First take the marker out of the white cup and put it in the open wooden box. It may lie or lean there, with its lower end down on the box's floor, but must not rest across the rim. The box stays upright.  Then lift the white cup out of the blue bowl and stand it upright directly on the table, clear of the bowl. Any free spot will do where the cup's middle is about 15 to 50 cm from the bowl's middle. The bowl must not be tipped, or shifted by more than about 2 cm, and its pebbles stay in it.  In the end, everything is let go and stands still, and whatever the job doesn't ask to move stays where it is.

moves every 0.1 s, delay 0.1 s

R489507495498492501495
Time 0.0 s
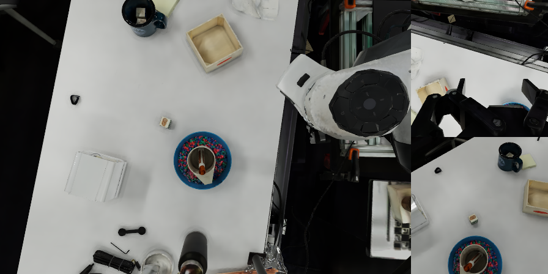C586 R556663277515597518511516402088e655572308

R478514490495484502495
R469521486493478502491
R465525485492474502495
R463526485492473502491
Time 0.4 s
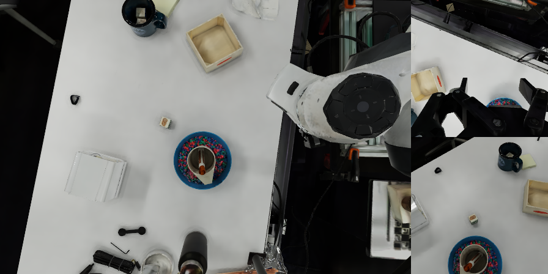C586 R550666274510598514524511404080e652571308

R462525485492472502495
R462525485493472502491
R462524485493472503494
R462523484493472503489
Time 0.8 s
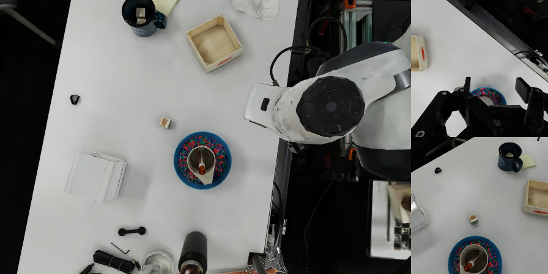C586 R540674269505600507549504413070e642569308

R461522483493472503495
R460521483492472503490
R459521482492471502495
R458522481492472502490
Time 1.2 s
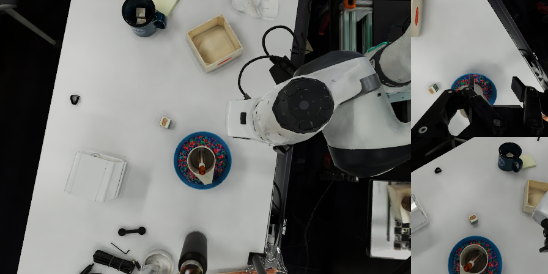C586 R530681265499600501571501429059e632569308

R458522479491472502495
R458523477490472502490
R458522476490472502494
R458522476490473502491
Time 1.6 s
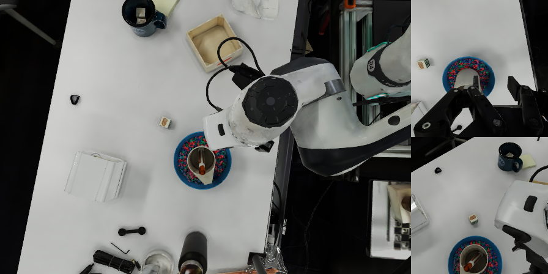C586 R519688261497600493588499452048e619569306

R457522476490473502495
R459521477490474502491
R462519480491477502494
R467516483493481502500
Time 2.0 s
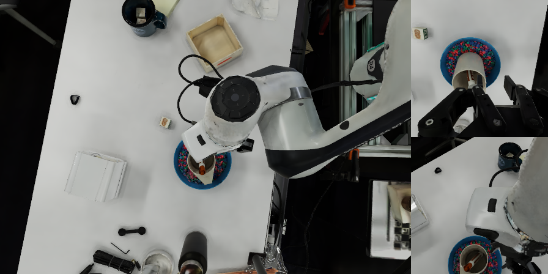C586 R509695256499599484597498478037e607572304

R475510488495487501500
R478507490495489501495
R480505491495490501495
R482504491495491501500
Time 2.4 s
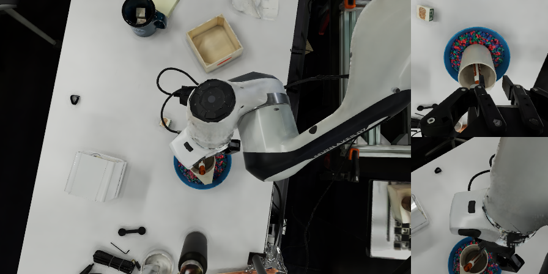C586 R503699253500598480600498492032e599575302

R483504492495492501500
R485503492496493501500
R486503492496493501500
R486503492496493501500
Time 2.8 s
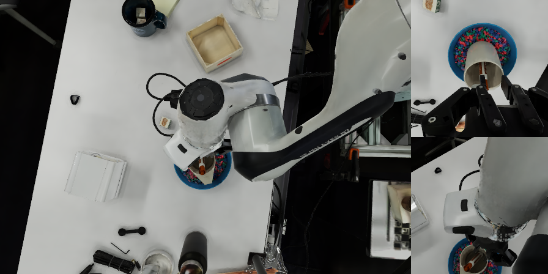C586 R499701252501598478600499500030e595577302

R487502492495494501500
R489501493496496500500
R492500494497497500500
R494498495497498500500
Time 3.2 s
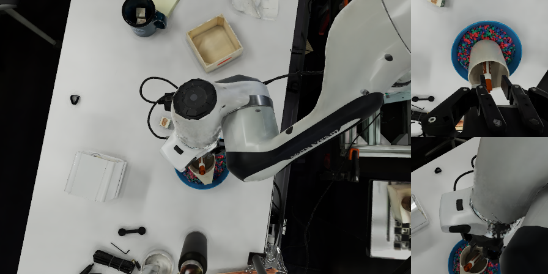C586 R497702251501597476600500504030e593578302

R495498495497499500500
R496497496
R496497496
R496498497
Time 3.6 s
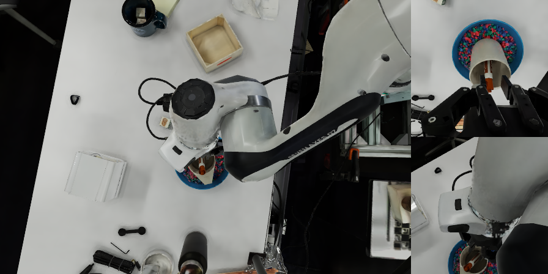C586 R497702250501597475600500505030e592579302

R498499498
hold
hold
hold
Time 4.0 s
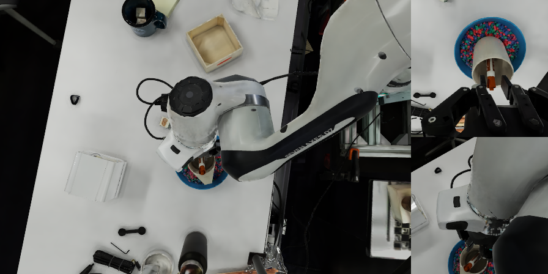C586 R496702250501596474600500505030e591579302

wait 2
R503512495
R505525489500501499500
R504535487
R501541486
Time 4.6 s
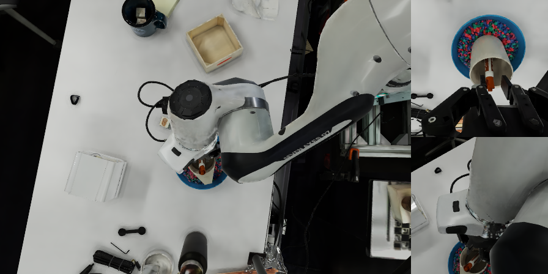C586 R497705248503596473600499506030e590580301

R499536489
R498528491
R497516493
R496508495501502503500
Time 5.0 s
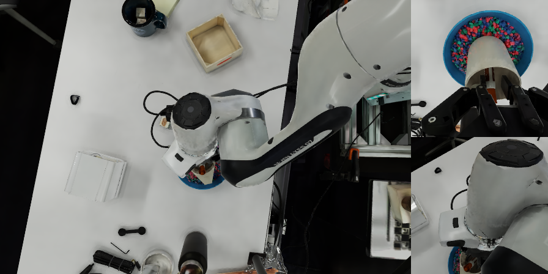C586 R498715246504596473600498506030e585584300

R496503496501502503470
R497501497501501502470
R498500497501501502473
R498501498501502502483
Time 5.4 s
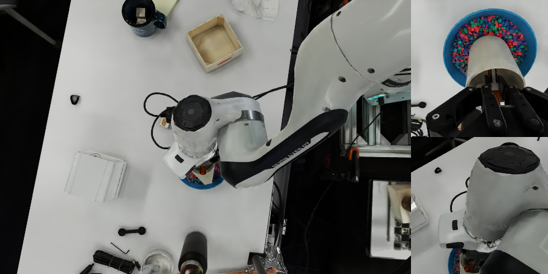C586 R497717245503596473600498506017e583585299

R498501498501502502484
R498501498501502502484
hold
hold
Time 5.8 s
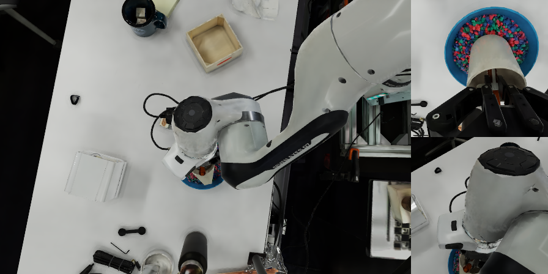C586 R497717244502596473600499506017e583585299

R500501502
R501501503
R502501503
R502501503
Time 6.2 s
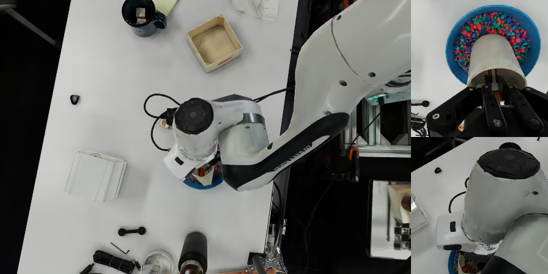C586 R496717244501596473600500504017e584585299

R502486501
R503470498
R503448493
R505429488
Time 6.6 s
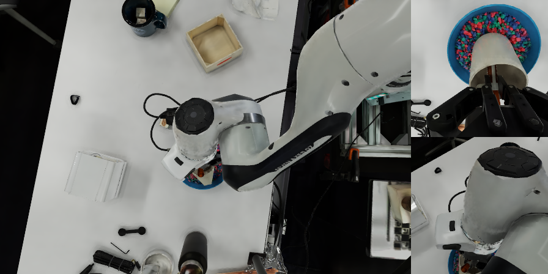C586 R496714243500596473600501503017e585584299

R505417488504500499490
R506413490508501498490
R507432510511503497490
R506453528514505497490
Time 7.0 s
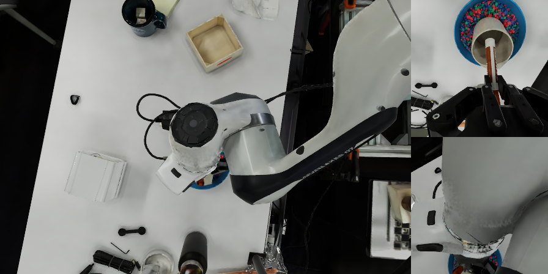C586 R496696239500597476600501503017e593578299

R505473539513505497490
R504492545512505497490
R505503547510504497490
R507510549510503497490
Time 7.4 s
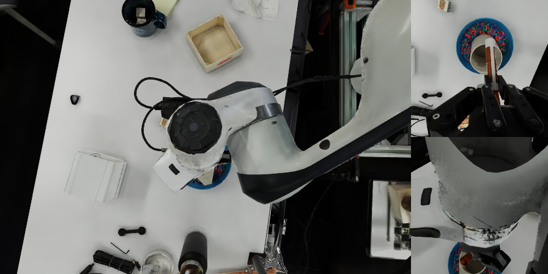C586 R497685249500599488600499497017e599575301

R508508538508502498490
R509508539508502498490
R509507541508503498490
R510509547508503498490
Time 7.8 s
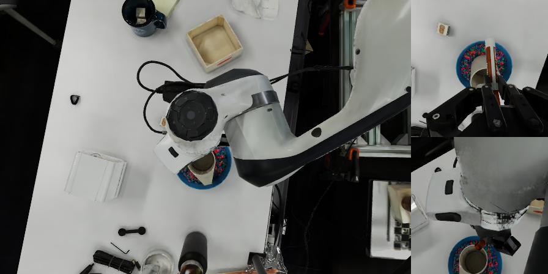C586 R498690260502600496600498494017e599575302

R509505539507502499490
R508505540507502499490
R508506542507503500490
R508508546508503500490
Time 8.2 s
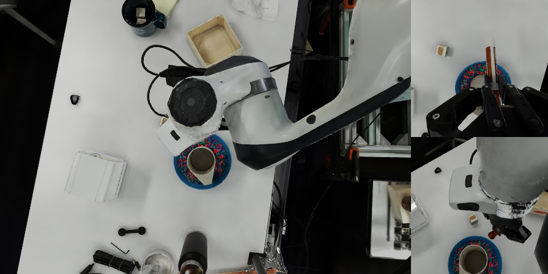C586 R499694271504600503599497490017e599575304

R506506538506502500490
R506507538506502500490
R505507540507503500490
R505510545508503500490
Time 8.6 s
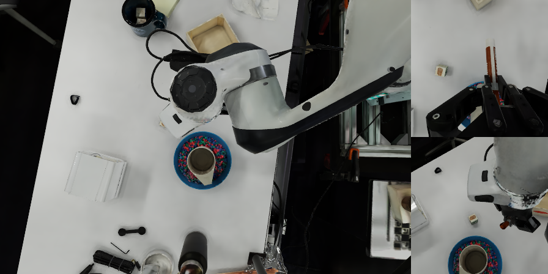C586 R501698281505600508599496488017e599575305

R504507536506502500490
R504508537506502500490
R504510540507502500490
R503512545508503500490
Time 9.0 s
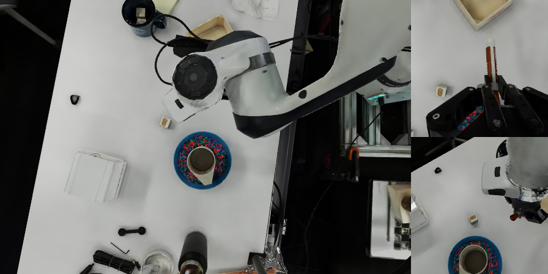C586 R502701294506599515599496484017e598575306

R502510536506502500490
R502511536506502500490
R502513539507503500490
R502515544508503500490
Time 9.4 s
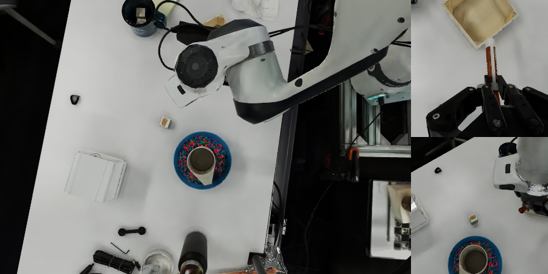C586 R504705305507597522598497481017e597575308

R501512535506502500490
R501512537506502500490
R501513539507503500490
R501513542507503500490
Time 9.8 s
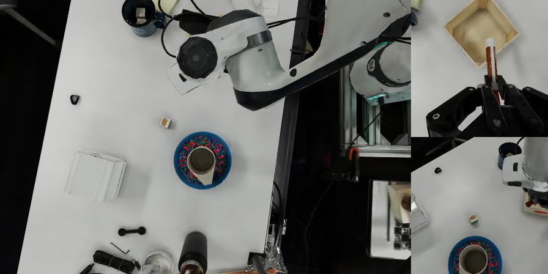C586 R505709316508596528598498478017e595576309

R501512535506502500490
R500510532505502500490
R500509527505502500490
R500507525505502500490
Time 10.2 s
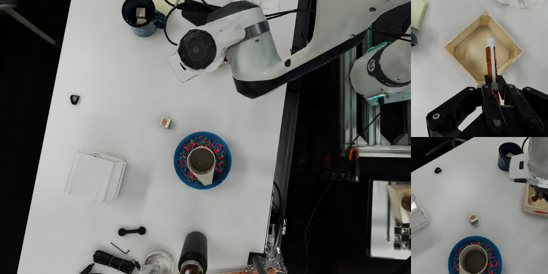C586 R506713325510594533597499476017e593577310

R499506522504501500490
R499505519503501500490
R499504517
R498503516503501500490
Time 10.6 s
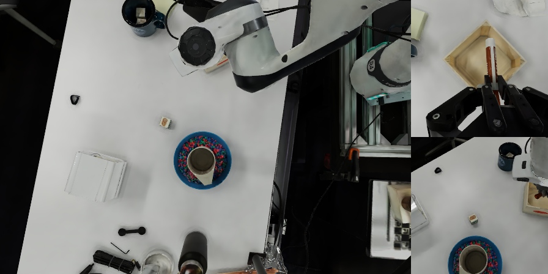C586 R506715331511593536597499474017e591578311

R498503515
R498503514
R498503514502500500490
R497501512
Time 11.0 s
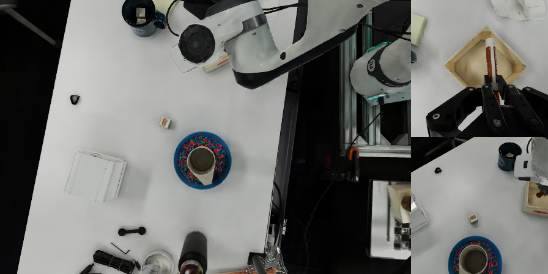C586 R507717335511592537596499473017e590579311

R497500509
R497499507
R497499506
R497499505
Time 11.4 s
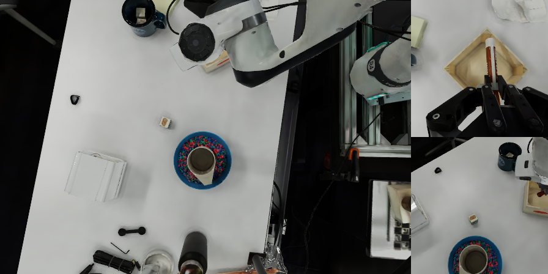C586 R507717336511592538596499473017e590579312

R497499504
R497499502
R497499500
R498500499
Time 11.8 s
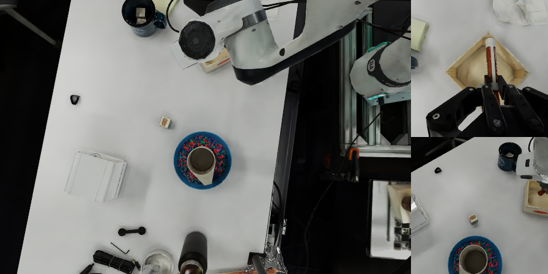C586 R507717338511592539596500473017e590579312

hold
hold
hold
hold
